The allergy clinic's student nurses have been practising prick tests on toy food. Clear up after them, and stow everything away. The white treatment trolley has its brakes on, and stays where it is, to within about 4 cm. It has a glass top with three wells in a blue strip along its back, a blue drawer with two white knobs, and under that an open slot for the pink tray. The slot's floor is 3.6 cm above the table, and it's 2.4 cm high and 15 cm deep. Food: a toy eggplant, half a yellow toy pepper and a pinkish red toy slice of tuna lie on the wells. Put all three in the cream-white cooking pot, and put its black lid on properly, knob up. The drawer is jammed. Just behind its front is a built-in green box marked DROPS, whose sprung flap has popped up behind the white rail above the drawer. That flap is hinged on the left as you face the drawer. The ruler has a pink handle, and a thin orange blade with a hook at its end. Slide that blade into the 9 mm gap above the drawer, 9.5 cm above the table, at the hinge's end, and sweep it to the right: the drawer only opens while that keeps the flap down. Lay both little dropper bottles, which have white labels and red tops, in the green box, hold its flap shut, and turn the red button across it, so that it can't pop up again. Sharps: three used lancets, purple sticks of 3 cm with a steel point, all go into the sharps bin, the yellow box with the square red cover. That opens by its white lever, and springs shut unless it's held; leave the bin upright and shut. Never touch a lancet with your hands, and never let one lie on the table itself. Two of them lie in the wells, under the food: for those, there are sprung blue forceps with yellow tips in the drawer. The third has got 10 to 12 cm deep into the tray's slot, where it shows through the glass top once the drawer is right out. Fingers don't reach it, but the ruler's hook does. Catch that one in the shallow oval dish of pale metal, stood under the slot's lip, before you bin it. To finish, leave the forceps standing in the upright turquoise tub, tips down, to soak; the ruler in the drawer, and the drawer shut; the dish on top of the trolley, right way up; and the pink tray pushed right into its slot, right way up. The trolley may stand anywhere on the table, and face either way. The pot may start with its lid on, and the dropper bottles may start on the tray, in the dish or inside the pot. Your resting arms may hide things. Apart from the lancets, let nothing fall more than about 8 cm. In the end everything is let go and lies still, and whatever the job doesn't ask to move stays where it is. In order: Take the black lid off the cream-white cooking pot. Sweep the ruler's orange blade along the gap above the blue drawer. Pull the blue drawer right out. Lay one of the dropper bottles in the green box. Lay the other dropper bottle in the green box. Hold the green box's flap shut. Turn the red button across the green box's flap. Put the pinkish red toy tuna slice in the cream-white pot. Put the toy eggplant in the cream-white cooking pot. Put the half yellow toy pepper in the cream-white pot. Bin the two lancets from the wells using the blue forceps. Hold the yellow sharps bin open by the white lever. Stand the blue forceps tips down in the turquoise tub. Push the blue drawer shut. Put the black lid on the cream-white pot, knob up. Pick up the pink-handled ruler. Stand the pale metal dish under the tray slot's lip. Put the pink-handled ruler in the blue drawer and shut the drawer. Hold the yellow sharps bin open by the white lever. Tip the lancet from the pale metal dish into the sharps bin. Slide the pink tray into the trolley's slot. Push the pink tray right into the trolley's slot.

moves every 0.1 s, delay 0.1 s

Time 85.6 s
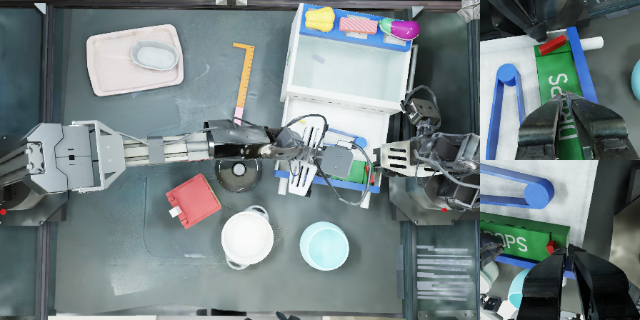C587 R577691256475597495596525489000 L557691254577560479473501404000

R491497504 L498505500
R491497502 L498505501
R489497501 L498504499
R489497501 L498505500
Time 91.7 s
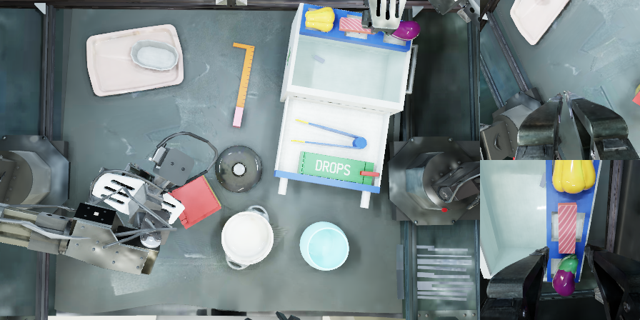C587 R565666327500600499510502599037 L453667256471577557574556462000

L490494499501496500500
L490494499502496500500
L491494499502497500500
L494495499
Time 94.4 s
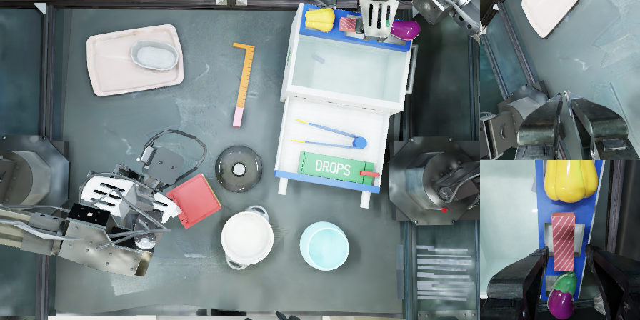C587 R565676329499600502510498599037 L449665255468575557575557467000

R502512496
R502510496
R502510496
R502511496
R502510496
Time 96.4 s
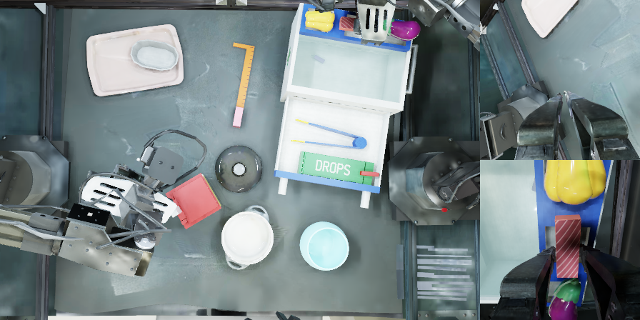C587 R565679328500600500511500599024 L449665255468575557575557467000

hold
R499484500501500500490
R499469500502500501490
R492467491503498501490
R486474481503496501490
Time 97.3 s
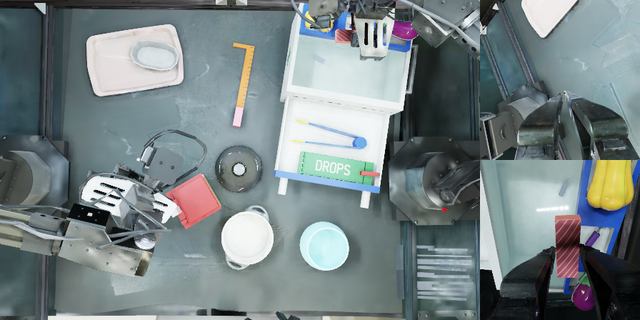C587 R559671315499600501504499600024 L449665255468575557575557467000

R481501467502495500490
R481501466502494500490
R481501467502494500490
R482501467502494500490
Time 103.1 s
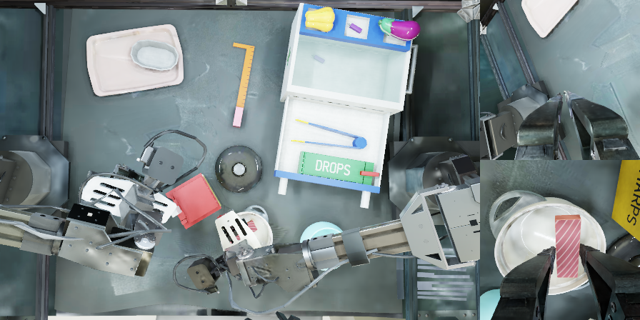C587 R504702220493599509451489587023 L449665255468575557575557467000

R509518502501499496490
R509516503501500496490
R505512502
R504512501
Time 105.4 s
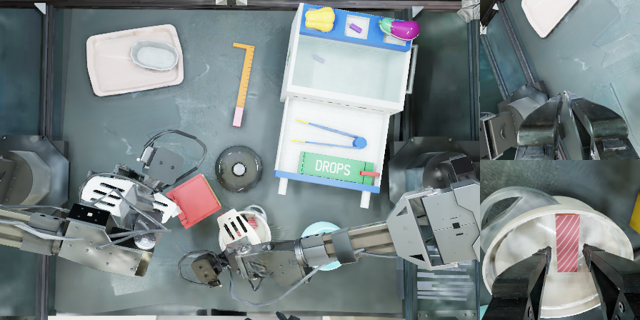C587 R506711220497600509451490586032 L449665255468575557575557467000

R499498499
R499498499
R499498499
R499498500
R498482499499500502500
R497468497
R497460498
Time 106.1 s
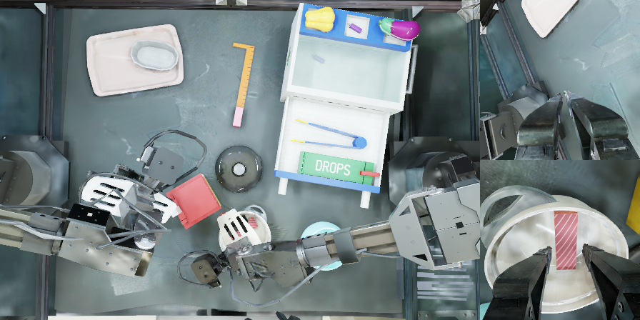C587 R506708220496599509451490587031 L449665255468575557575557467000

R497461497
R504466505499500501500
R511470513499501501500
R517477523499503500500
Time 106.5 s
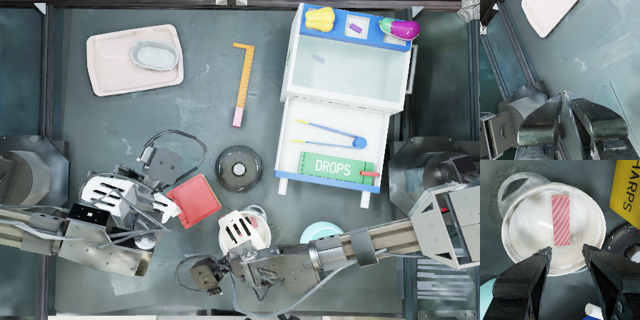C587 R508695221495599509452490587031 L449665255468575557575557467000

R521483531499505499500
R523487535499505499500
R524488535499505499500
R524489534499505499500
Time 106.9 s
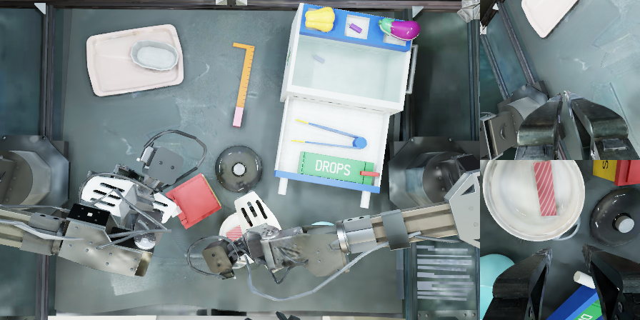C587 R516688232495600508457490590031 L449665255468575557575557467000

R524489533499505499500
R524491533499505499506
R525492533499505499506
R526494534499506498506
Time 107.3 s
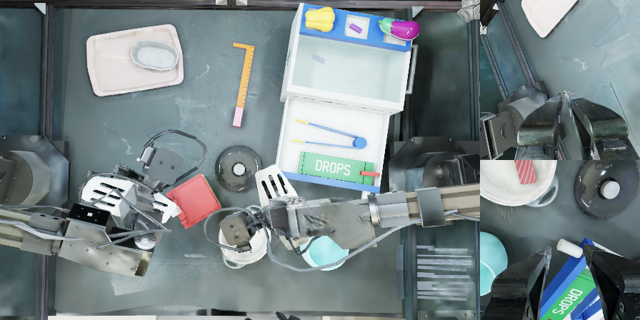C587 R523684241495600508462491592035 L449665255468575557575557467000

R525494534499506498500
R526496534499505498500
R526497534499505498500
R526497534498505498505
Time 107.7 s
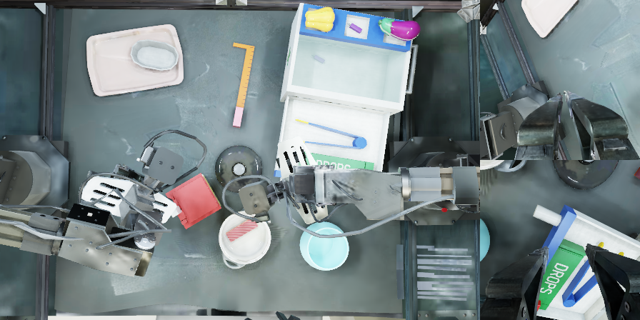C587 R532680254495600507469492595039 L449665255468575557575557467000

R525497534498506498505
R525498533498506498505
R525498532499505497500
R526499533499505497500
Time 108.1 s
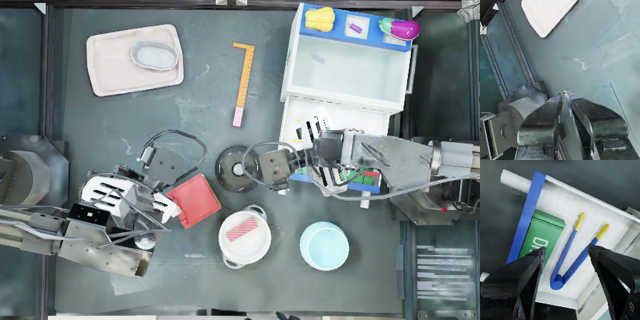C587 R541677266495600506475493596045 L449665255468575557575557467000

R526499533498505497500
R526499533498506498505
R526500533498506498505
R526499532498505498505
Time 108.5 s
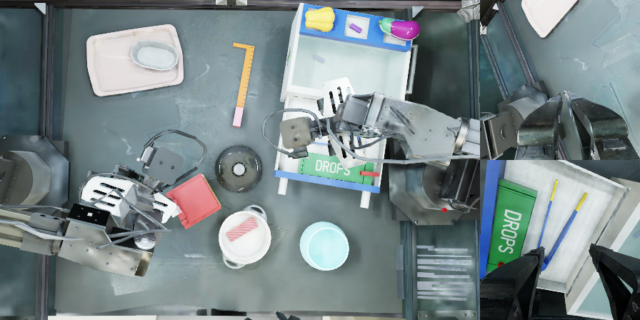C587 R550675278495600506481493598049 L449665255468575557575557467000

R526499532498505497500
R525498533497505498500
R524497533497506498500
R523498534497506498505
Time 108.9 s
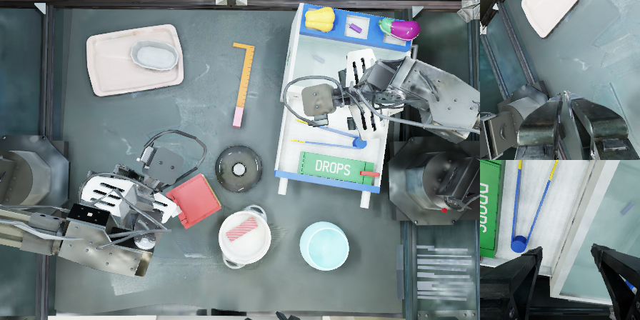C587 R559673289497600505486494599051 L449665255468575557575557467000

R522498534497506498505
R521497535497506498500
R522496536497505498500
R522496535497505499500
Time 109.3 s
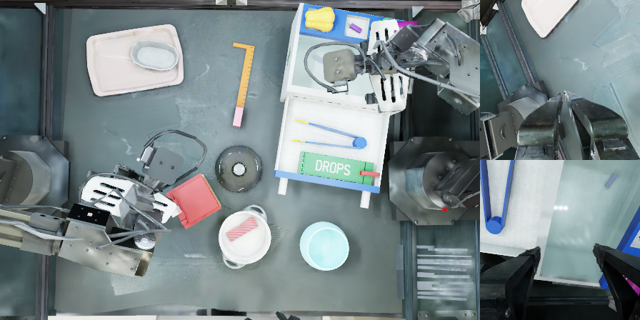C587 R566671298498600504492496600056 L449665255468575557575557467000

R522495535498506499500
R522495535497506499500
R522495536497505499500
R514498525497503500500
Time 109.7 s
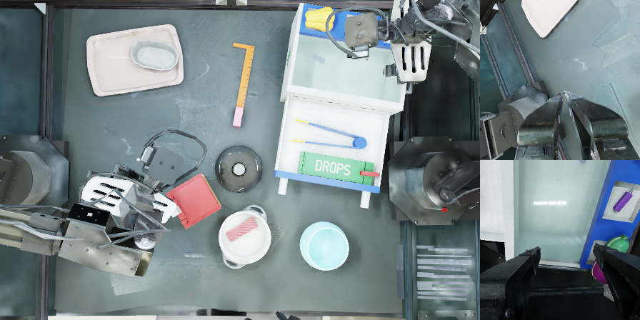C587 R576667311499600503499497600056 L449665255468575557575557467000

R512499522498503500500
R511499521498502500500
R513499522497503499500
R509500517497503499500
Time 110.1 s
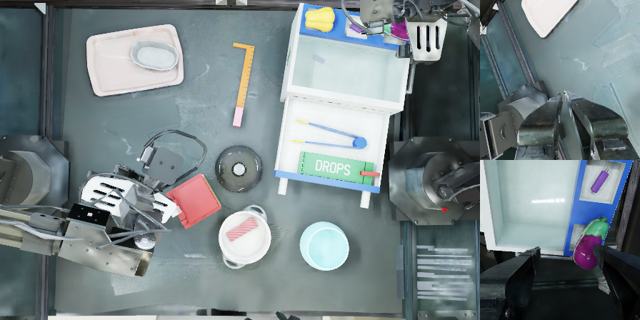C587 R580666317499600503502497600056 L449665255468575557575557467000

R506501515498502500500
R506501514
R507502514498501500500
R506503512497502499500
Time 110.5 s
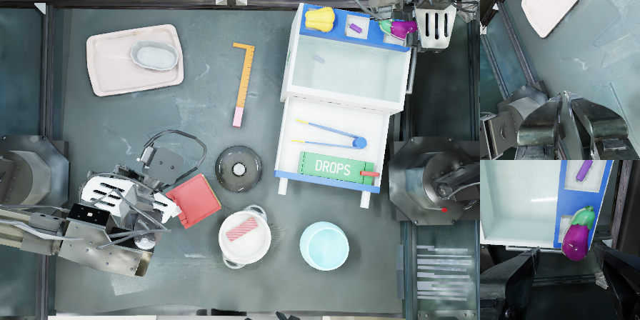C587 R583665321499600503505497600056 L449665255468575557575557467000

R505503511497501500500
R505503511
R505503511498501500500
R504503510
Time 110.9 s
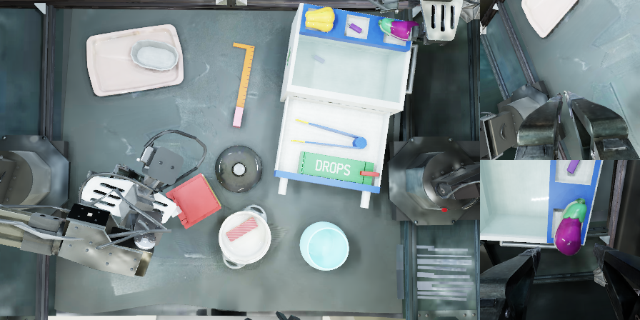C587 R585664324500600502506498600056 L449665255468575557575557467000

R502503508
R501504506
R501504505
R500504505
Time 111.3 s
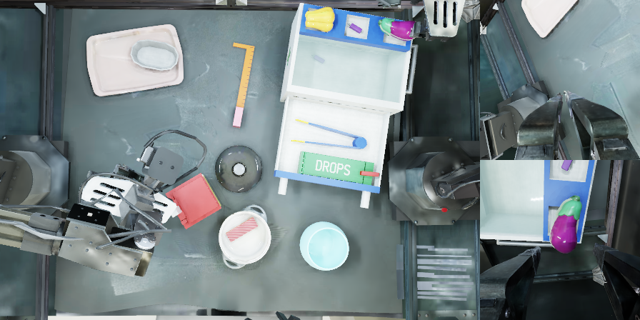C587 R586664324500600502507498600056 L449665255468575557575557467000

R501504505
R501505505
R500503503
R499502502
hold
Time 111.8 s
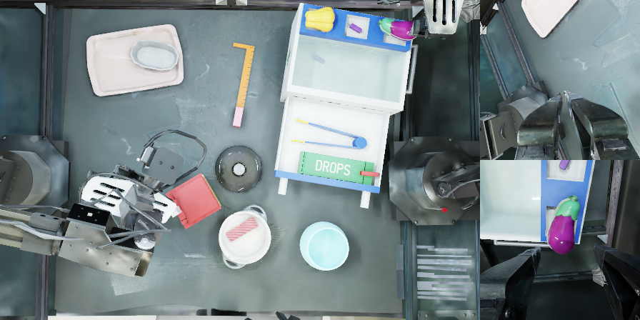C587 R586665326500600501507499600056 L449665255468575557575557467000

hold
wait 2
R500510498499504500500
R499518497499508500500
R500519495499507499500
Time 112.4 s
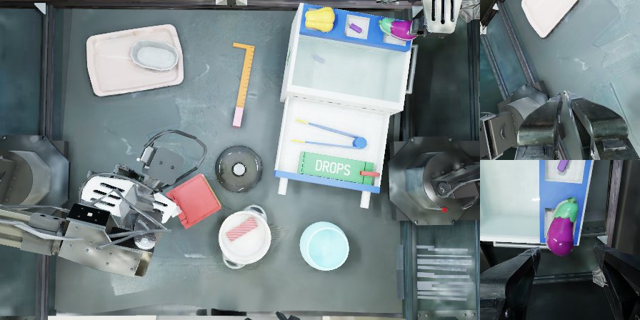C587 R586666326499600501510499599056 L449665255468575557575557467000

R500519495498505499500
R500519495498504499500
R500518495499503499500
R500515495
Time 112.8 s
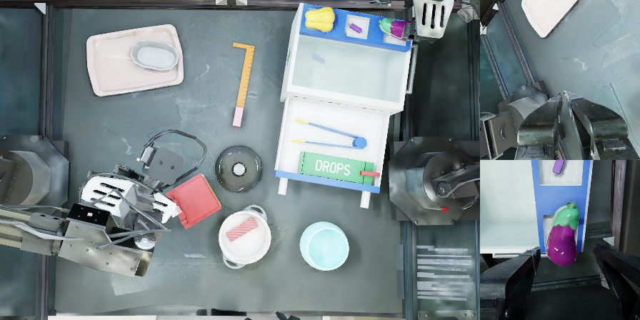C587 R586671326500600501516500599056 L449665255468575557575557467000

R500514495
R500513496
R499514496
R499513496
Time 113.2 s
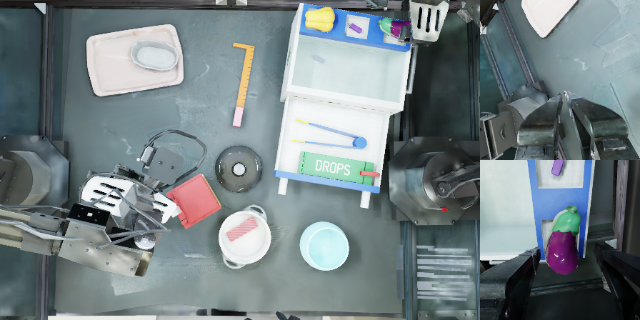C587 R586674326499600501516499599056 L449665255468575557575557467000

R499511496
R499508496
R500506495
R500505495
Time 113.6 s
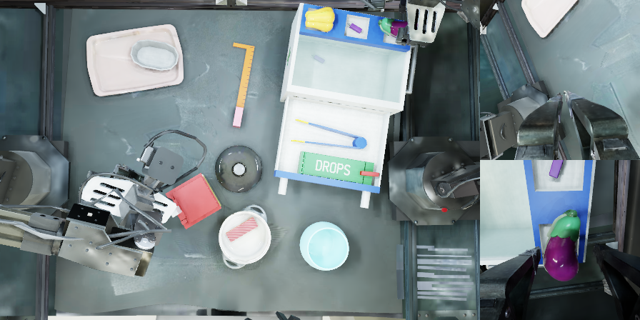C587 R585676326499600501516499599056 L449665255468575557575557467000

R500505495
R499503496
R500502498
hold
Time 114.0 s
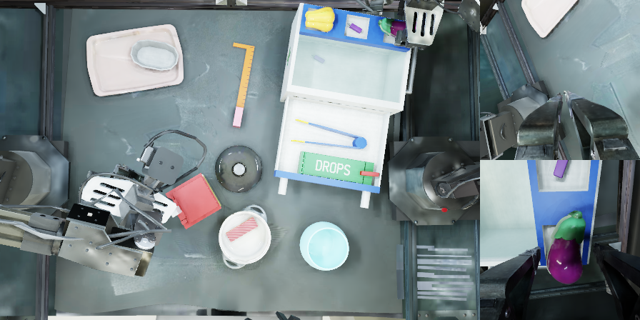C587 R585677325500600500516500599056 L449665255468575557575557467000

hold
hold
R500500500500501500464
R500500500500501500464
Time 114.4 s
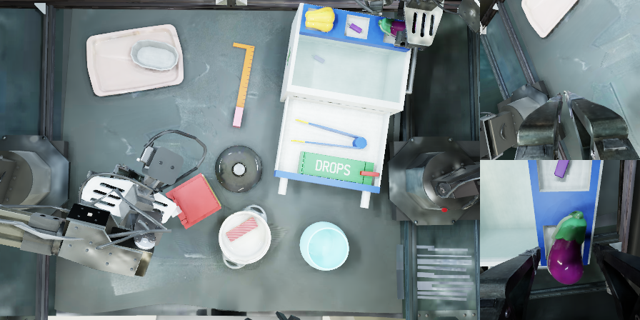C587 R585677325500600500517500599043 L449665255468575557575557467000

R500500500500500500477
R500500500500500500485
R500500499500500500485
R500500500500500500486
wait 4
R499485500501500501490
R499470501502500501490
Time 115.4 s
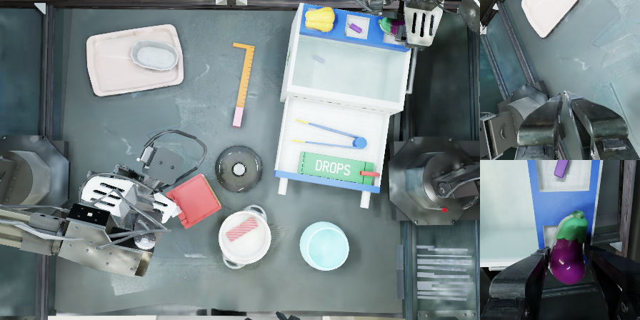C587 R586677325500600499517501599035 L449665255468575557575557467000

R492469492502498501490
R484475482502496501490
R478488474501495501490
R476496470500494501490
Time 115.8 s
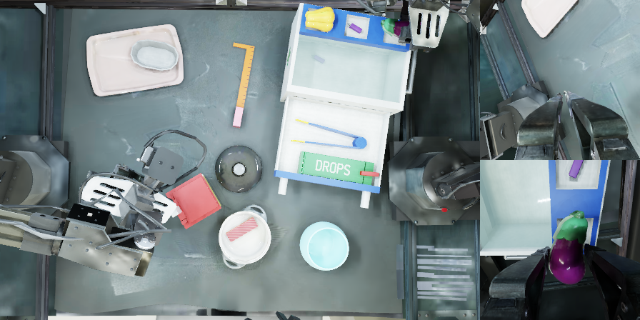C587 R582670319500600500514500599035 L449665255468575557575557467000

R477501468499494500490
R478503468499494500490
R477503467499494501490
R477504467499494501490
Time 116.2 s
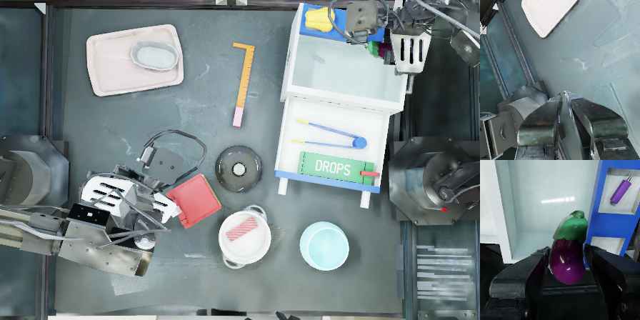C587 R574671308501600498506502600035 L449665255468575557575557467000

R477503467499494501490
R477502467499494500490
R477502467499494500490
R477502467499494500490
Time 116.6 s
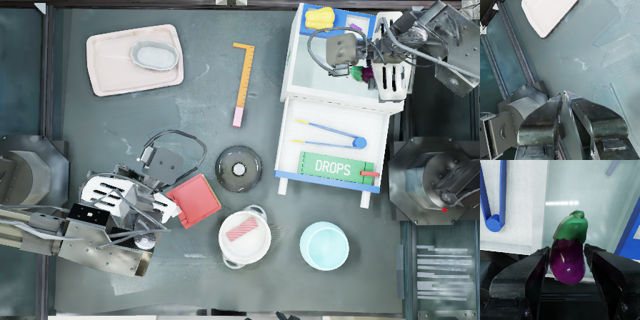C587 R566673297501600497499503600035 L449665255468575557575557467000

R477503467498494500490
R477505467498494500490
R477503467498494500490
R476503467498494500490
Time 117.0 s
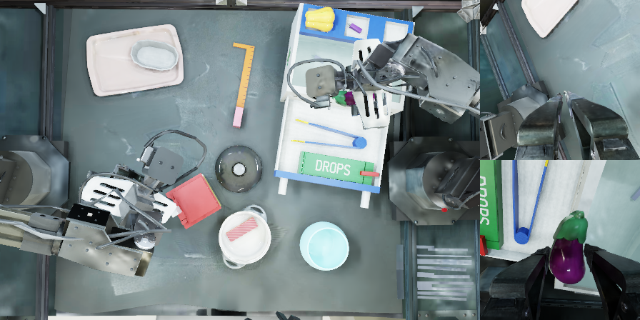C587 R558674285502600496492504600035 L449665255468575557575557467000

R476502467498494500490
R475501468498494500490
R474499469498495500490
R473498468499494501490
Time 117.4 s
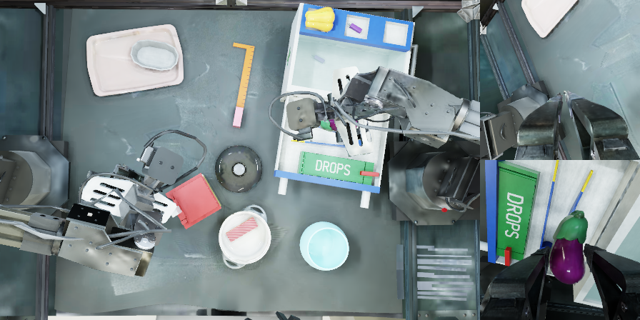C587 R551675274504600493485507599035 L449665255468575557575557467000

R473498468499494501490
R472498468499494501490
R472498468499494501490
R473498467498494501490
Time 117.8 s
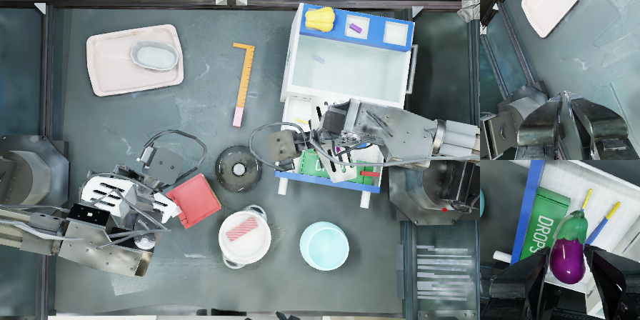C587 R544675264505600493479508597035 L449665255468575557575557467000

R473499467498494502490
R473499467498495502490
R472500467499494501490
R472500467499494501490
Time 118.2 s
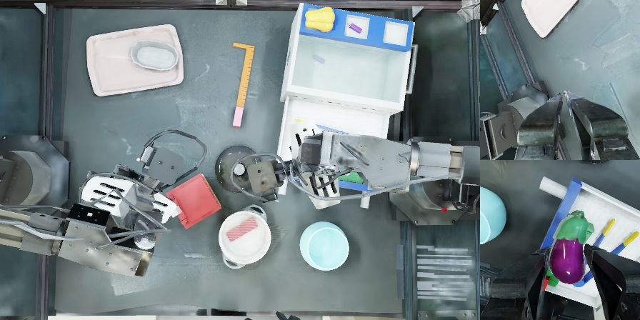C587 R536676252506599491473510596035 L449665255468575557575557467000

R473502467498494501490
R473502467498495502490
R473502467498495502490
R473503466498494502490
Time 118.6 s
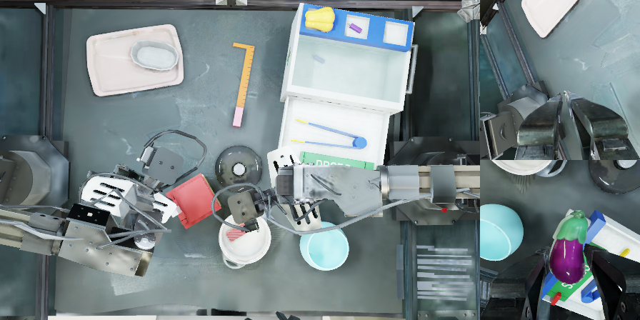C587 R527679240507599490465512593035 L449665255468575557575557467000

R473505467498494502490
R473506467498494502490
R474507467498494502490
R474507467498494502490
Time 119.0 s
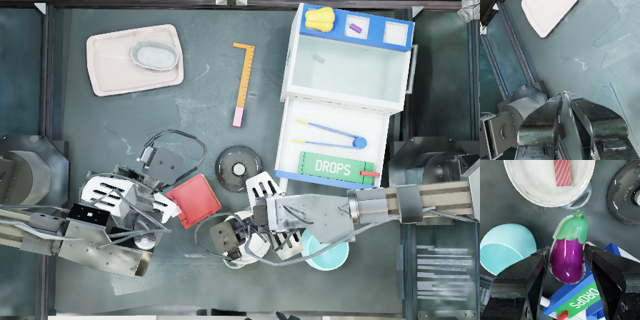C587 R521682230508599489459513590035 L449665255468575557575557467000

R474507467498494502490
R474508467498495502490
R478512471498496502490
R481515475498497502490
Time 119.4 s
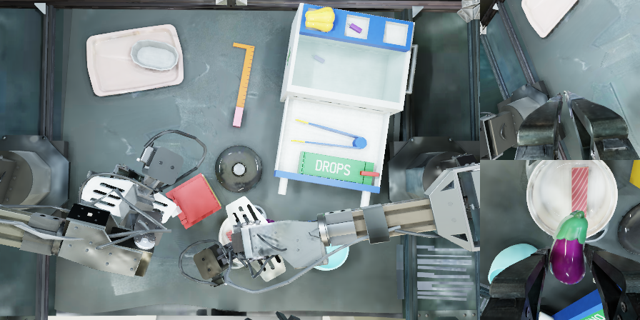C587 R513688220510599489453515587035 L449665255468575557575557467000

R487518485
R492520492499499502490
R495520497
R499521498
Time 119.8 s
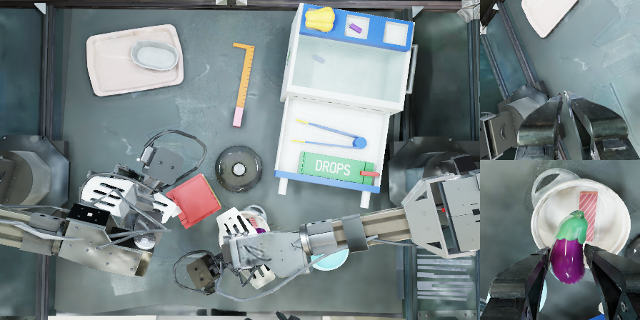C587 R510697216509599488452515586035 L449665255468575557575557467000

R499513498
R499510498
R499510498
R499510497
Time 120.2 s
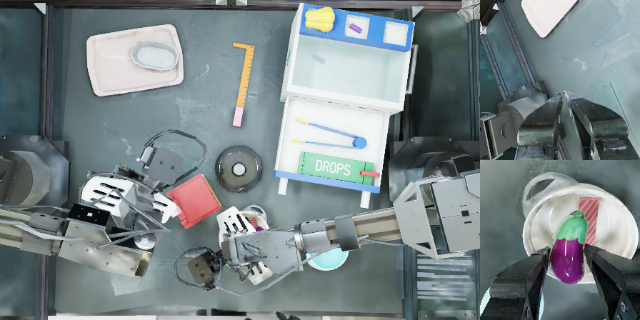C587 R509702216509599488452515587035 L449665255468575557575557467000

R500505498
R499503498
R499503498
R499505498
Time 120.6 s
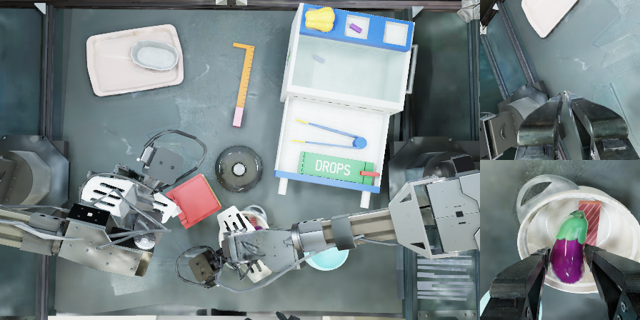C587 R509705216509599488452515587035 L449665255468575557575557467000

R500506498
R499505498
R499502498
hold
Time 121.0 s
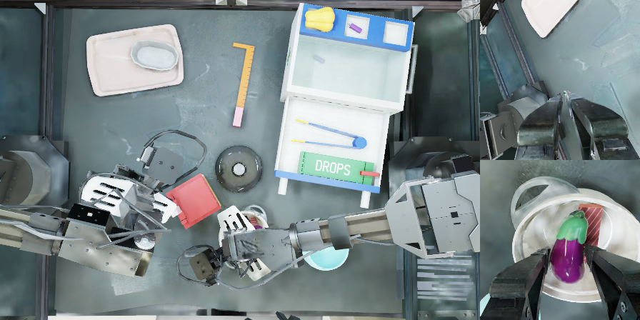C587 R510708216509599488452515587035 L449665255468575557575557467000

R499497498
R499497498
R499497498
R500497499
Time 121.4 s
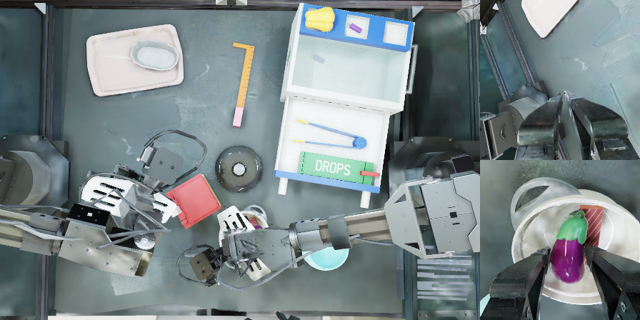C587 R510708215509599488452515586035 L449665255468575557575557467000

R499497499
R499497500
R499497500
R499497499
R499498500
hold
R499497500
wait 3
